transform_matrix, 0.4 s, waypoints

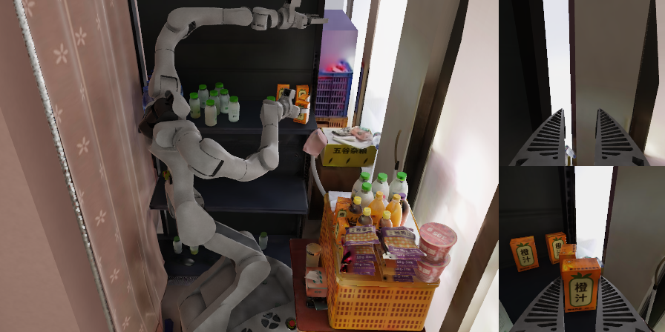R 678 325 676, 75 54 -38, 59 -81 0, 59. L 782 381 1086, 97 17 -16, 17 -98 0, 58. Camera -281 -1383 1661, 31 77 -56, 93 -37 0
right matrix: 0.306 0.586 0.750 0.678 0.224 -0.810 0.541 0.325 0.925 0.003 -0.379 0.676; gripper: 0.059
left matrix: 0.154 0.173 0.973 0.782 0.030 -0.985 0.170 0.381 0.988 0.003 -0.157 1.086; gripper: 0.058

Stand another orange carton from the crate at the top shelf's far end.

right matrix: 0.304 0.585 0.752 0.679 0.226 -0.811 0.540 0.324 0.926 0.006 -0.379 0.674; gripper: 0.025
left matrix: 0.156 0.182 0.971 0.782 0.034 -0.983 0.179 0.381 0.987 0.005 -0.159 1.085; gripper: 0.059
